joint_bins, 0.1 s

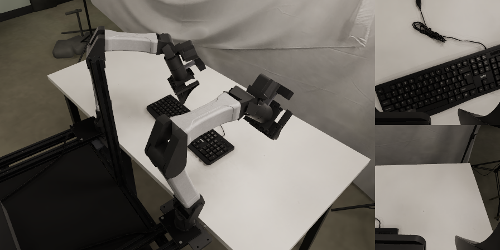R joints 0 73 71 -41 0 0, 337 -285 236, 73 0 -68, 0 -100 0, 74. L joints -27 92 83 -60 -1 -10, 288 133 141, 31 -15 -94, -31 -95 5, 74. Camera -349 -748 986, 45 58 -68, 79 -61 0

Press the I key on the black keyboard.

128 128 128 128 128 128 254 128 128 128 128 128 128 255
